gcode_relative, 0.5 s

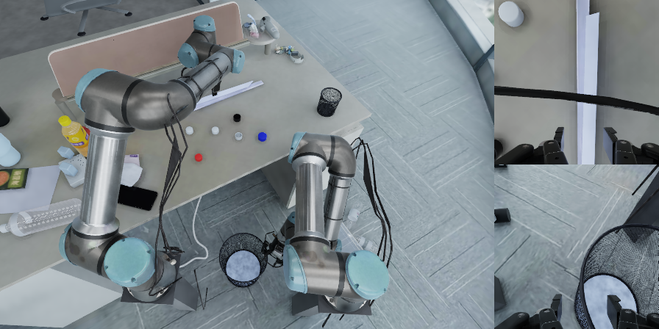R 163 -108 316, -40 32 -86, 47 87 11, 53. L 775 192 826, 0 -1 -100, 85 52 0, 47. Camera -154 11 1708, 53 1 -85, 5 -100 2

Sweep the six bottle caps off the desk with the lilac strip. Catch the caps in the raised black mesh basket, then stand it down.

T1 G91 G1 X-9.4 Y9.9 Z-20.7 A-0.4 B-0.2 C0.4 S52.9
T2 G91 G1 X-0.1 Y1.8 Z-22.1 A0.0 B0.0 C0.0 S46.7
